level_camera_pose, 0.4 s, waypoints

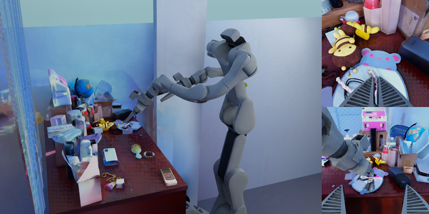R -14 686 2070, -88 37 -30, -32 1 95, 118. L -227 817 1975, -63 77 11, 17 0 98, 6. Camera 853, 0 34 94, 100 0 0
R497672768412537470468501595118 L443704744437577511517500598006

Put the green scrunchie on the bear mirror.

L443699743437577511517500598017
